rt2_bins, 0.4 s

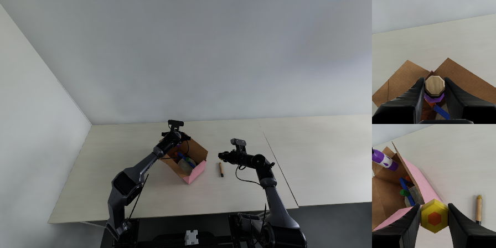R 303 -223 247, 54 45 -71, 12 -88 -46, 36. L 447 27 247, 63 -11 -77, -20 -98 -3, 26. Camera -76 10 987, 64 -4 -77, -4 -100 2

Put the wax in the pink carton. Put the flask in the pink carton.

0 128 128 128 128 128 128 190 128 128 115 127 129 128 218
